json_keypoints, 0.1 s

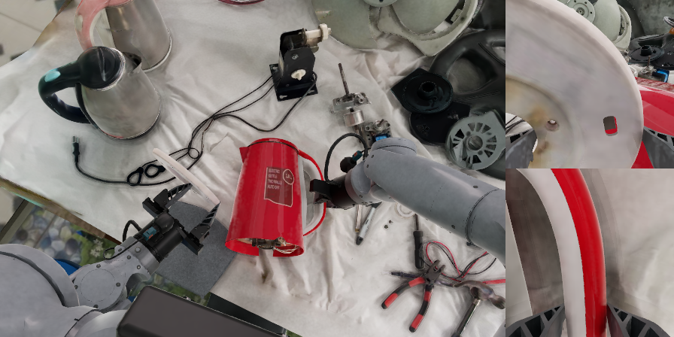R 353 -77 39, -14 32 -94, 18 -92 -35, 23. L 253 153 160, 91 -32 -27, -34 -94 0, 64. Camera 97 -5 942, 30 11 -95, 34 -94 0
{"right": {"points": [369.4, -116.0, 150.9, 348.8, -57.2, 46.0, 356.7, -97.2, 31.1]}, "left": {"points": [143.5, 192.1, 192.1, 238.4, 113.6, 160.3, 266.6, 192.9, 160.2]}}

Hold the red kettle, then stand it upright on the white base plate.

{"right": {"points": [375.3, -122.6, 166.2, 357.0, -73.9, 57.6, 360.6, -92.3, 50.6]}, "left": {"points": [143.4, 192.3, 192.0, 245.0, 132.9, 160.1, 259.7, 173.9, 160.1]}}
